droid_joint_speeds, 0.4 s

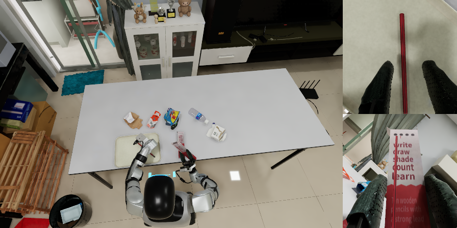R joints -22 -26 58 46 -30 -41 -75, 308 -102 113, 78 38 50, -6 -74 67, 42. L joints -58 23 -33 33 -103 19 91, 384 152 50, 30 36 -88, 72 -69 -4, 33. Camera -101 -13 1185, 54 -2 -84, -3 -100 0

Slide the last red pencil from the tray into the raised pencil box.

[0.00, 0.00, 0.00, 0.00, 0.00, 0.00, 0.00, 1.00, -0.01, -0.01, -0.02, 0.02, 0.00, -0.01, -0.01, 0.54]
